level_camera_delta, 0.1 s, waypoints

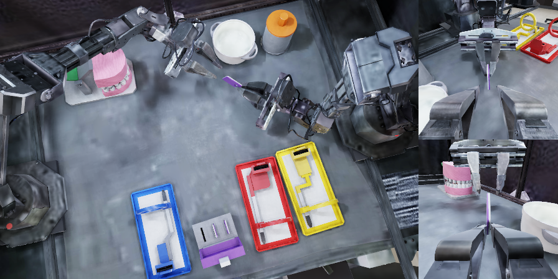R 78 820 347, -88 9 46, 46 -7 89, 2. L 12 787 379, 82 41 -39, -46 7 -88, 22. Camera 887, 0 97 24, 100 1 0

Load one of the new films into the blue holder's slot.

R500500500499500500498 L507505498500500500501
